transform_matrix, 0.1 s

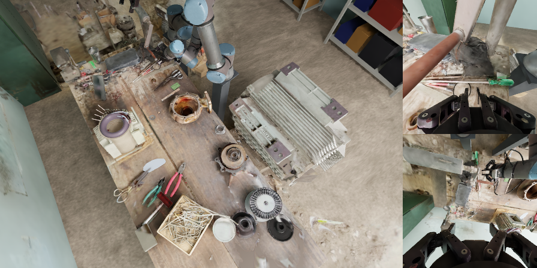R 374 -183 444, 52 -2 -85, 0 100 -3, 87. L 275 -94 37, 10 -58 -81, -99 -17 0, 23. Camera 883 993 1314, -31 -33 -89, -74 67 1
right matrix: -0.853 0.001 0.521 0.374 -0.013 1.000 -0.025 -0.183 -0.521 -0.028 -0.853 0.444; gripper: 0.087
left matrix: 0.134 -0.986 0.099 0.275 -0.796 -0.166 -0.582 -0.094 0.590 -0.001 -0.807 0.037; gripper: 0.023

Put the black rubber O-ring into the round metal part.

right gripper: 0.088
left matrix: 0.134 -0.986 0.099 0.276 -0.796 -0.166 -0.582 -0.097 0.591 0.000 -0.807 0.035
